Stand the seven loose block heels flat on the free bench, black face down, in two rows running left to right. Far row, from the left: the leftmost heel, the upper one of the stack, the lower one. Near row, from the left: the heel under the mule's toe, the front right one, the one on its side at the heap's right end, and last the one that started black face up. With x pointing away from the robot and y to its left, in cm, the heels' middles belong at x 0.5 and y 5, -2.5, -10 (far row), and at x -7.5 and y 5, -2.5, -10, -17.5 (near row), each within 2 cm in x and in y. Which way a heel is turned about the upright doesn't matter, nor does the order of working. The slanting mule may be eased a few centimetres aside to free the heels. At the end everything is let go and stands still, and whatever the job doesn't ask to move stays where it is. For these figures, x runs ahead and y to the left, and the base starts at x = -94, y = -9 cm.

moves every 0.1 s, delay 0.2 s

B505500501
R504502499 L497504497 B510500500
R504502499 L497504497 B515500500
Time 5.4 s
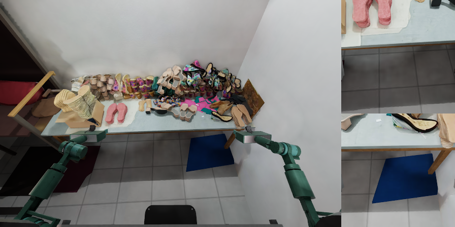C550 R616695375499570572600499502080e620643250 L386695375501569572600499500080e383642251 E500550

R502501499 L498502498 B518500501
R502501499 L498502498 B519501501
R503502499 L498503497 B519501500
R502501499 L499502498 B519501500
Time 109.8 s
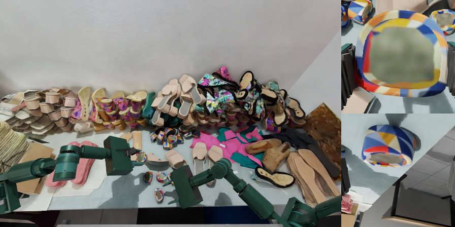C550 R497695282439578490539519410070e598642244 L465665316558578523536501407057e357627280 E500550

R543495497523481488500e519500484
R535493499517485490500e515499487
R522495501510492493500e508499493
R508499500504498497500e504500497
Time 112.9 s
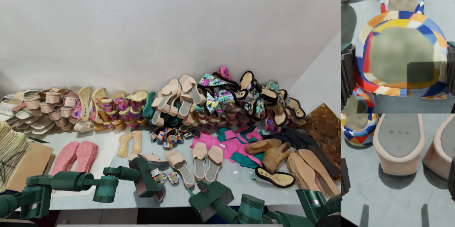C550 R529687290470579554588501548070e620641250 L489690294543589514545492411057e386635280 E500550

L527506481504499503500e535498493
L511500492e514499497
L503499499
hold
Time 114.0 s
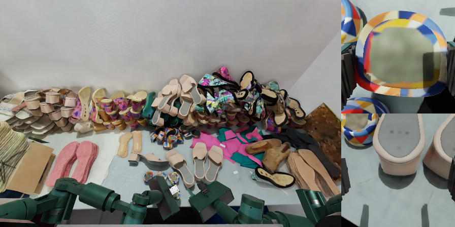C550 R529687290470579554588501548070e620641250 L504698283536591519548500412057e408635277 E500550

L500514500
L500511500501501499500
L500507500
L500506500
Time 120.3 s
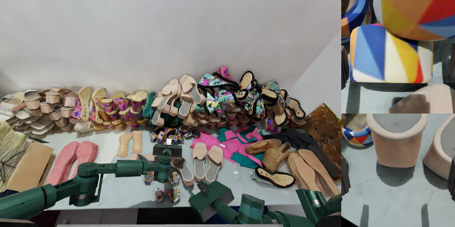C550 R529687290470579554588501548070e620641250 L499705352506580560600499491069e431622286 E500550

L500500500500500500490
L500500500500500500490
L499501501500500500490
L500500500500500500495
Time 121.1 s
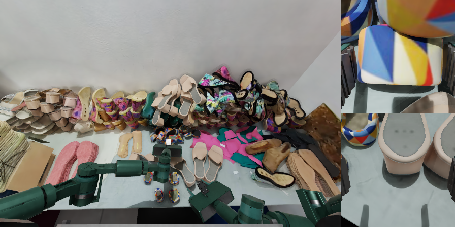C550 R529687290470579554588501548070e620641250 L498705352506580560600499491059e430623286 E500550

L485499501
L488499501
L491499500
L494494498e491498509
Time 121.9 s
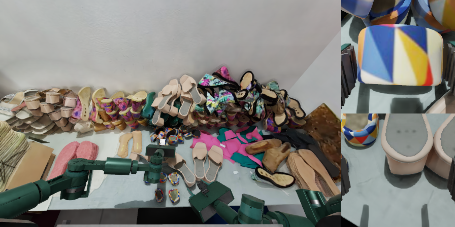C550 R529687290470579554588501548070e620641250 L489702349505581559600500491059e419625291 E500550

L497488495
L497488496
L498494498
hold
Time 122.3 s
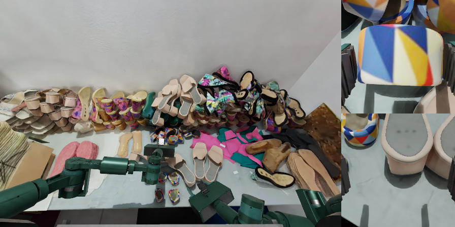C550 R529687290470579554588501548070e620641250 L488696347505580559600500491059e416625292 E500550

hold
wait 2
L500499498497499499500e498500502
L500496491491497494500e491499506
L502488483485494487500e481499509
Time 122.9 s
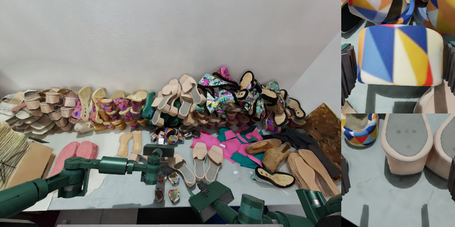C550 R529687290470579554588501548070e620641250 L488695347505581559600500491059e414625293 E500550

L504477479480493483500e475499511
L506465476478495481500e472498513
L507453477481498480500e470497512
L506449480484499481500e473497510
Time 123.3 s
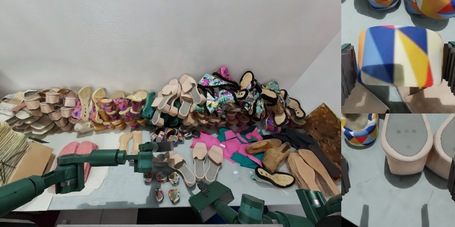C550 R529687290470579554588501548070e620641250 L489687339519590538598479502060e407625296 E500550

L503452485489500484500e478497508
L501470491494501491500e486498504
L500489496498501497500e495499502
hold
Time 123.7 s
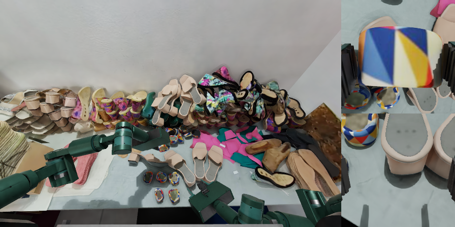C550 R529687290470579554588501548070e620641250 L491667332542589520589456510060e397623300 E500550

hold
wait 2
L500504496497499498500e497503496
L499514483490495495500e491511486
L497526465481490491500e484520472
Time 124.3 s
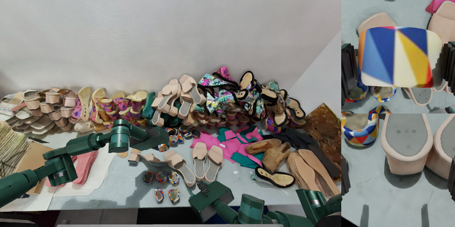C550 R529687290470579554588501548070e620641250 L491665331543588518588454510060e395624299 E500550

L494533451474485488500e477527457
L490536445469481486500e472528446
L486535441465476486500e467526436
L480531444464472487500e466520430
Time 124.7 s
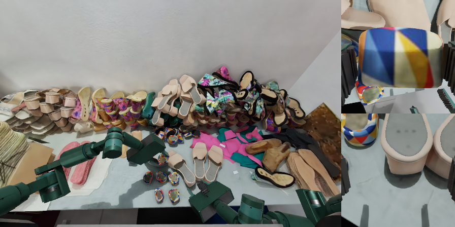C550 R529687290470579554588501548070e620641250 L490676316555584500577450539059e388632286 E500550

L474529448465471488500e464513426
L470526456468471491500e466504430
L467522465472472494500e469497436
L467518473477475496500e474493446
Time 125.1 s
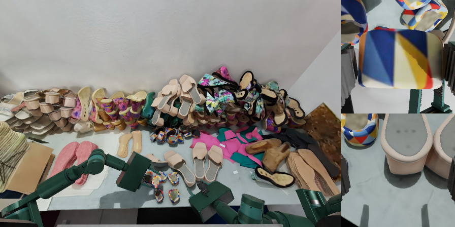C550 R529687290470579554588501548070e620641250 L481688294573567487541472587059e374639258 E500550

L472514480483481498500e481492459
L482509488490489499500e489494475
L494504495497496499500e496498491
hold
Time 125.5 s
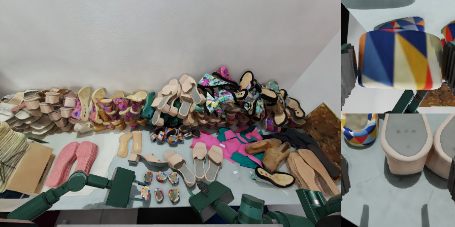C550 R529687290470579554588501548070e620641250 L468696284580560492509500600059e364637237 E500550

hold
hold
hold
L499506499
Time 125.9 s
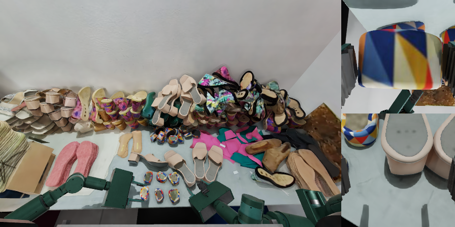C550 R529687290470579554588501548070e620641250 L467696284581559494507501600059e363637236 E500550

L499512499
L500514499
L500514499499500501500
L500514499
L500512499
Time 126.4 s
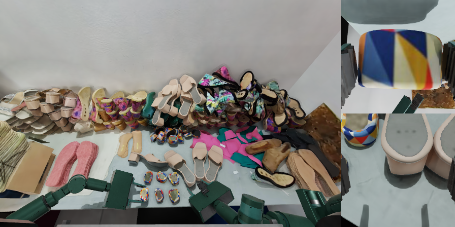C550 R529687290470579554588501548070e620641250 L467701283580559494506502600059e363637236 E500550

L500509499
L500506500
L500503500500500500514
L500501500500500500512
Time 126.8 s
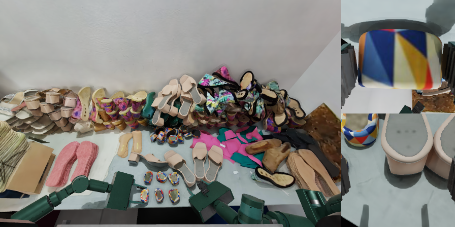C550 R529687290470579554588501548070e620641250 L466705283580560493507502600059e364637236 E500550

L500500500501500500506
hold
hold
hold
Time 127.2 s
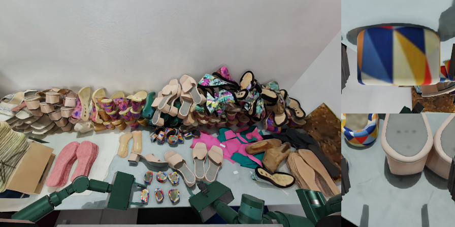C550 R529687290470579554588501548070e620641250 L467706283580559494506502600072e364637236 E500550

L498495500
L496489500
L495487501
L495488501
L495488500
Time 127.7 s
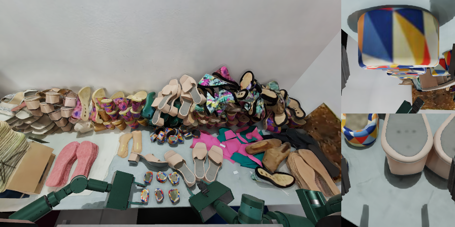C550 R529687290470579554588501548070e620641250 L466702283581559494507502600072e363637236 E500550

L495488500
L495488500
L496491500
L498497500
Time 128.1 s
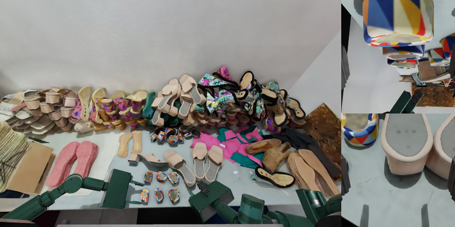C550 R529687290470579554588501548070e620641250 L465697283581559494507502600072e361636235 E500550

hold
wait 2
R502506501500498500495
R504511502500496500495
R505513502500495500490
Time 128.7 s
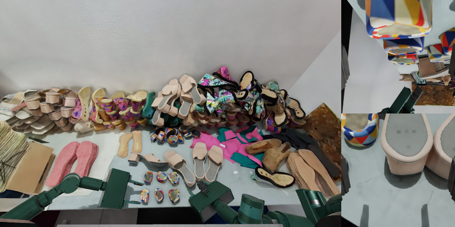C550 R529687290469578554587501549069e621641250 L464695283581559494507502600072e360635235 E500550

R505513502500495500490
R505513502500495499490e512495517
R504510501500496500490e508496516
R501510502500498500490
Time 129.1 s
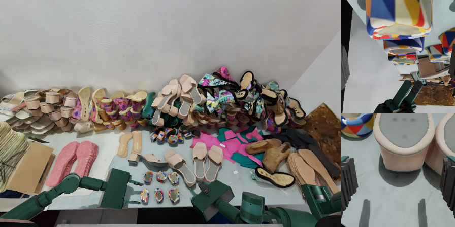C550 R531693290466579552584500555057e626639254 L464695283581559494507502600072e360635235 E500550

R500513502500500500490
R499513501500500500490
R498509503500500500490
R497504505500500500490
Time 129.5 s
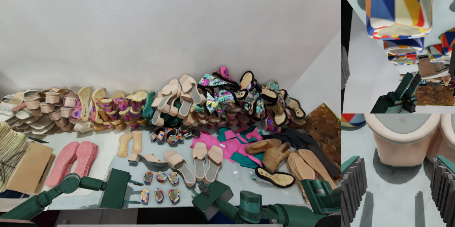C550 R532698291465579551582500557044e628638258 L464695283581559494507502600072e360635235 E500550

R494502508500500500490
R492501511500500500490
R492500512500500500490
R492499512500500500490
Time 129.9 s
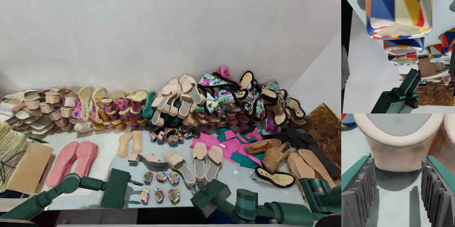C550 R531700293465579551582500557030e627638259 L464695283581559494507502600072e360635235 E500550

R495499507500500500490
R495500507500500500493
R493501510
R491500512
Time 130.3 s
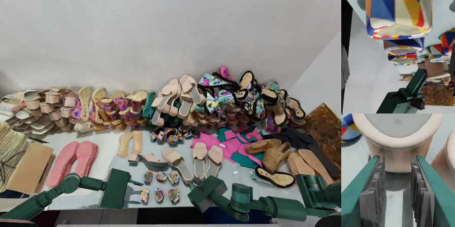C550 R528700297465579550582500557017e624638262 L464695283581559494507502600072e360635235 E500550

R492500511
R495500507e496499509
R501495500e501499506
R504490495
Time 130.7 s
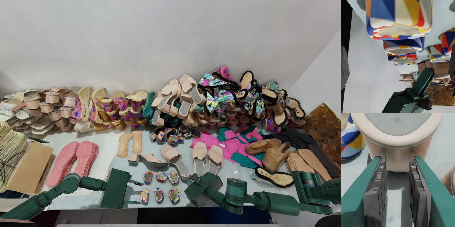C550 R525700302465579550582500557016e621638265 L464695283581559494507502600072e360635235 E500550

R505489493
R504491495
R502490498500500500540
R500487499500500500540
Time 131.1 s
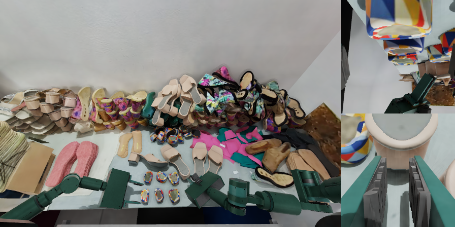C550 R525696300464579550582501557016e622638266 L464695283581559494507502600072e360635235 E500550

R500487500500500500540
R500486500500500500540
R500486500500500500528
R500493500500500500517e498498508
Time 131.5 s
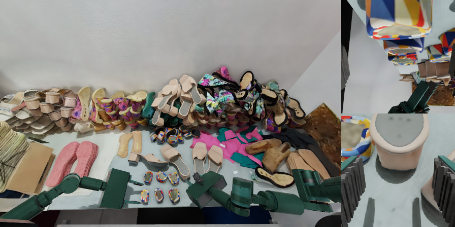C550 R526690300465579551583501556053e622638266 L464695283581559494507502600072e360635235 E500550

R500499500500500500506e499498507
hold
hold
hold
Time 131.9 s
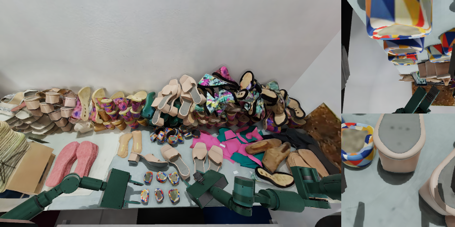C550 R526687300465579551582500557076e621637268 L464695283581559494507502600072e360635235 E500550

R500500503500499500500e501499502
R500500511500495499500e505497509
R500497520499490498500e509494516
R499492528499488498500e512491522
R498485535501487500500e513488526
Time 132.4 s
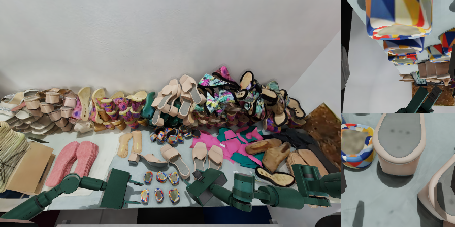C550 R525687302463579548579500562076e623636271 L464695283581559494507502600072e360635235 E500550

R496478538502486502500e515486525
R496474536503488502500e513487522
R496475529504491503500e510489518
R497483518503494503500e507492511
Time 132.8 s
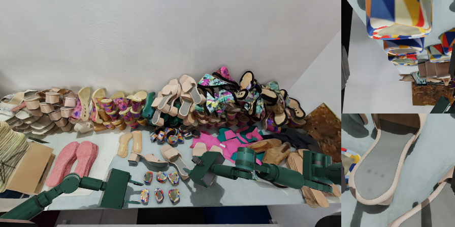C550 R524680316454579541565499576076e628632280 L464695283581559494507502600072e360635235 E500550

R500493507e503497504
hold
hold
hold
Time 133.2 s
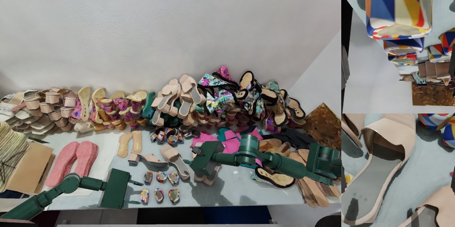C550 R523674323448576540559498581076e631629285 L464695283581559494507502600072e360635235 E500550

hold
R500503502e499501500
R503511508498499499500e500500501
R506521516496498498500e503498502
R510526526496498499500e505497503
R515528535496499500500e507497502
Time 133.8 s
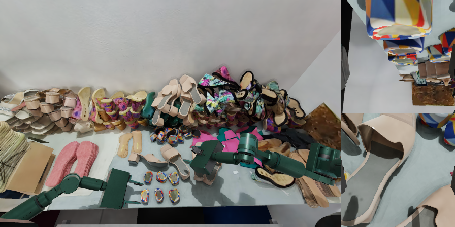C550 R524677325448577538558499582076e632628285 L464695283581559494507502600072e360635235 E500550

R521526544497501502500e508496502
R525522552498504504500e509496503
R531518557500507505500e508496503
R534511557502508505500e508496502
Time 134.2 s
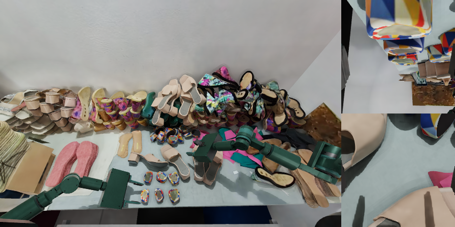C550 R531688342447578534557503582076e634627286 L464695283581559494507502600072e360635235 E500550

R536508552503509504500e507496503
R531505542502508503500e505497502
R519502525502505502500e502499501
R507501510e501500500
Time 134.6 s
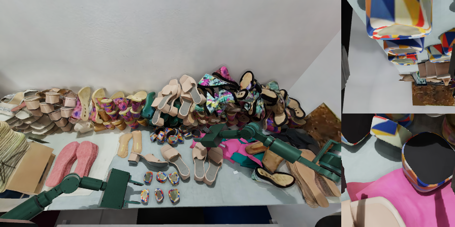C550 R545693365446573542566505575076e638625287 L464695283581559494507502600072e360635235 E500550

R501500502
hold
hold
hold
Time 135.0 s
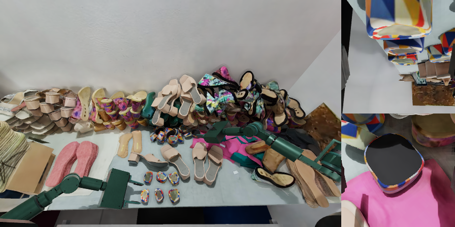C550 R550693370447572545568504573076e638625288 L464695283581559494507502600072e360635235 E500550

R498503500499500499500
R497504500498499498500
R496504501
R496503501499500499500
R496503500
R497503501499500499500
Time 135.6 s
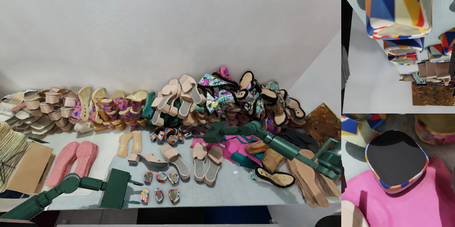C550 R549695370448574543568504573076e636625289 L464695283581559494507502600072e360635235 E500550

R498503501
R498502501499500499500
R498503500
R498503501
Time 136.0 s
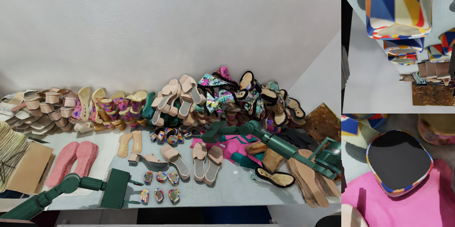C550 R547696370449575542568504574076e634625290 L464695283581559494507502600072e360635235 E500550

R498504501
R498504501
R498503501
R499503501
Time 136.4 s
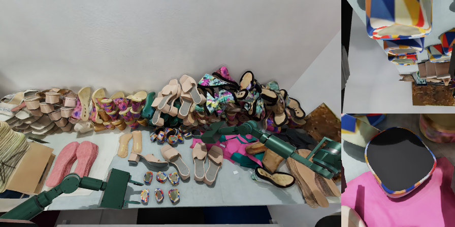C550 R547698371450576542568505573076e633625290 L464695283581559494507502600072e360635235 E500550

R499503501
R498503501
R499502500
hold
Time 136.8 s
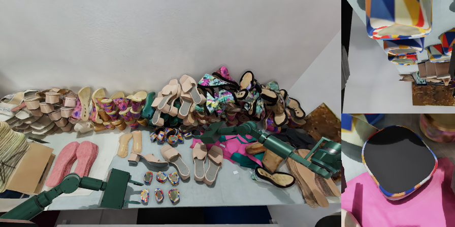C550 R546699371450576542568504573076e632625290 L464695283581559494507502600072e360635235 E500550

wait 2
R500501501
R500503502500500501500
R499508503
R496511505
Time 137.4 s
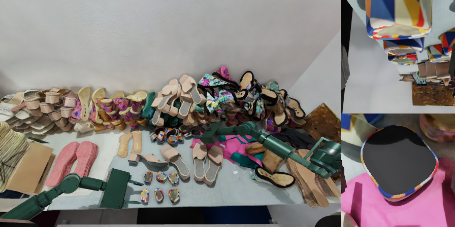C550 R546700371450576542568505573076e631626290 L464695283581559494507502600072e360635235 E500550

R495509504
R497506503
R498505502
R498504501
